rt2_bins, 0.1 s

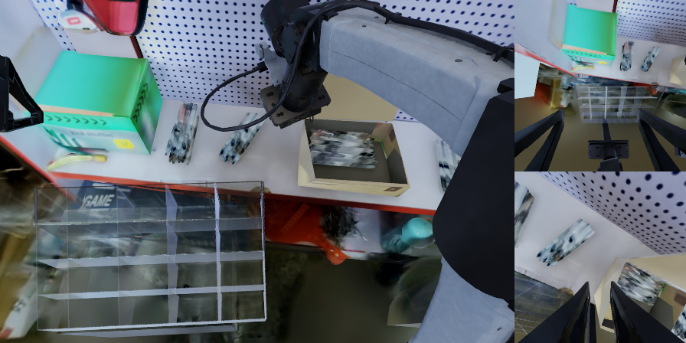R 430 -85 127, 33 2 -94, 36 -93 11, 30. L 279 275 312, 45 0 -89, 1 -100 1, 98. Camera 56 -3 550, 51 -4 -86, -5 -100 2

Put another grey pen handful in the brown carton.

0 133 140 127 132 126 100 129 128 128 128 128 128 128 0
